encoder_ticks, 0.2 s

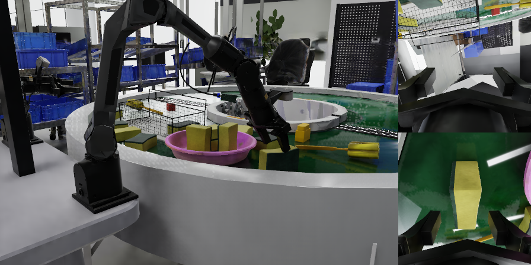R joints -26 106 -65 11 27 -17, 401 -464 80, 47 -13 -87, 28 96 1, 63. L joints -9 2 2 -6 9 15, 182 272 176, 98 -16 -11, 17 97 17, 85. Camera -315 -960 327, 65 72 -25, 74 -67 0
1753,3253,1312,2173,2356,1859,63,1944,2069,2067,1981,2150,2223,85

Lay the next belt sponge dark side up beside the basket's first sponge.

1755,3305,1315,2207,2293,1825,62,1944,2069,2067,1981,2150,2223,85
